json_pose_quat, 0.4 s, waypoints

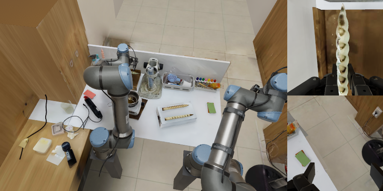R 286 -561 416, 40 -26 -88, -55 -84 0, 88. L 634 284 82, 19 0 -98, -98 1 -19, 18. Camera -382 -25 1265, 56 9 -82, 17 -99 0
{"right": {"position": [0.286, -0.561, 0.416], "rotation": [0.069, 0.929, -0.278, 0.234], "gripper": 0.088}, "left": {"position": [0.634, 0.284, 0.082], "rotation": [0.069, -0.699, 0.708, -0.067], "gripper": 0.018}}

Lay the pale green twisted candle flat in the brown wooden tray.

{"left": {"position": [0.643, 0.286, 0.065], "rotation": [0.091, -0.697, 0.706, -0.089], "gripper": 0.000}}
